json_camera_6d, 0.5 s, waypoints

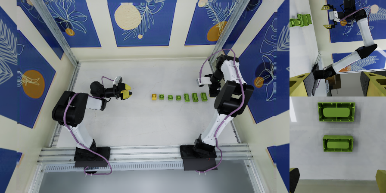R 422 -47 881, 1 51 86, 0 -86 51, 91. L -85 -32 787, 100 -7 0, -4 -46 -89, 56. Camera 851, -1 -51 -86
{"right": {"position": [0.422, -0.047, 0.881], "rotation": [-1.000, 0.007, 0.011, -0.001, -0.859, 0.513], "gripper": 0.091}, "left": {"position": [-0.085, -0.032, 0.787], "rotation": [-0.065, -0.887, 0.457, -0.036, -0.455, -0.890], "gripper": 0.056}}

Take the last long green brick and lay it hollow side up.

{"done": true}
